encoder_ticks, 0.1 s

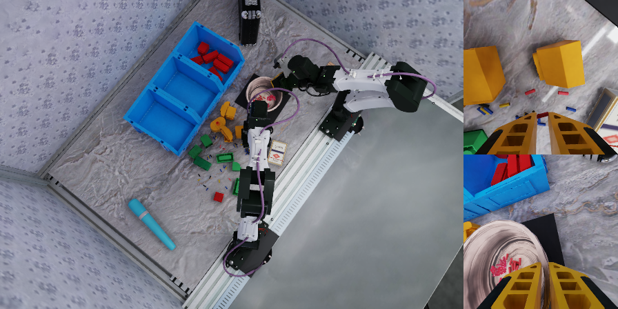R joints 12 60 19 -5 -2 24, 274 -238 65, 67 18 -72, -7 -95 -30, 6. L joints -59 113 78 -53 0 -4, 194 -5 35, 1 -3 -100, -81 -59 1, 11. Camera 87 285 1290, 11 -16 -98, -79 -61 1
2185,2728,2269,1995,2023,2322,6,1377,3329,2932,1447,2046,2003,11

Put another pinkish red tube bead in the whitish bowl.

2185,2728,2269,1995,2023,2322,2,1374,3257,2953,1452,2047,2001,0
